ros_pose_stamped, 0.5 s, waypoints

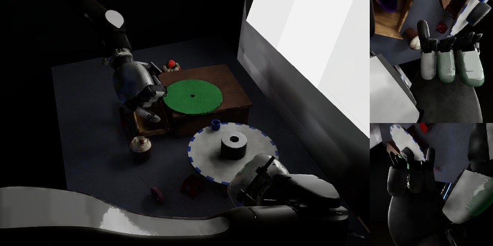R 481 -312 142, 8 -6 -100, -4 -100 5, 70, tips 27 121 71, 30 27 78, 19 75 5, 35 73 -7, 50 72 -24. L 385 149 77, 0 0 -100, 2 -100 0, 55, tips 38 -119 67, 38 -39 71, 19 -76 8, 34 -74 -5, 46 -74 -24. Camera 222 -608 667, 25 73 -64, 95 -32 0
right_pose: {position: {x: 0.4813, y: -0.3124, z: 0.1421}, orientation: {x: 0.999, y: -0.019, z: 0.039, w: 0.027}}
right_gripper: {position: 0.0701}
right_thumb: {thumb_x: 0.0274, thumb_y: 0.1213, thumb_z: 0.0712}
right_index: {index_x: 0.0300, index_y: 0.0268, index_z: 0.0781}
right_middle: {middle_x: 0.0192, middle_y: 0.0754, middle_z: 0.0049}
right_ring: {ring_x: 0.0353, ring_y: 0.0730, ring_z: -0.0072}
right_little: {little_x: 0.0497, little_y: 0.0721, little_z: -0.0242}
left_pose: {position: {x: 0.3853, y: 0.1486, z: 0.0766}, orientation: {x: 1.000, y: 0.012, z: 0.000, w: 0.002}}
left_gripper: {position: 0.0548}
left_thumb: {thumb_x: 0.0376, thumb_y: -0.1186, thumb_z: 0.0670}
left_index: {index_x: 0.0384, index_y: -0.0389, index_z: 0.0710}
left_middle: {middle_x: 0.0192, middle_y: -0.0760, middle_z: 0.0081}
left_ring: {ring_x: 0.0341, ring_y: -0.0735, ring_z: -0.0054}
left_little: {little_x: 0.0458, little_y: -0.0737, little_z: -0.0241}

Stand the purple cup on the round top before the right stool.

right_gripper: {position: 0.0756}
left_pose: {position: {x: 0.3841, y: 0.1503, z: 0.0356}, orientation: {x: 1.000, y: 0.010, z: -0.001, w: 0.002}}
left_gripper: {position: 0.0262}
left_thumb: {thumb_x: 0.0390, thumb_y: -0.1050, thumb_z: 0.0660}
left_index: {index_x: 0.0380, index_y: -0.0498, index_z: 0.0690}
